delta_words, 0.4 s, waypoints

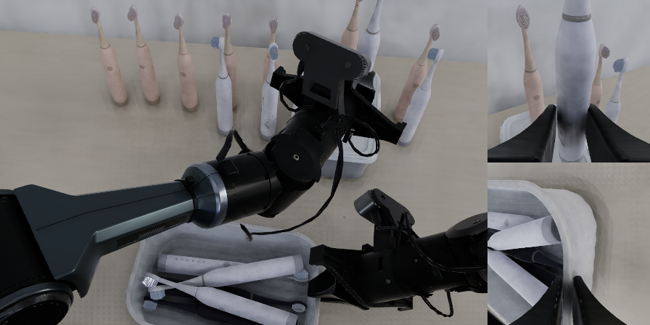R 99 660 239, -63 77 11, 76 64 -13, 7. L 142 506 456, 49 30 82, 86 3 -52, 23. Camera 727, 0 84 55, 100 0 0

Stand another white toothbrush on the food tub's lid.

R near 1 ccw 1 close 5 L left 16 down 20 away 4 ccw 9 tipleft 1 close 14
